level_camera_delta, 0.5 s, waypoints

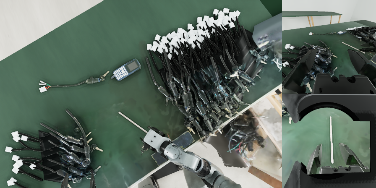R 23 954 -15, -62 65 43, 57 0 82, 46. L -209 835 -158, 2 28 96, 100 -5 0, 82. Camera 992, 0 99 15, 100 0 0

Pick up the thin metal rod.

R505520504499499499494
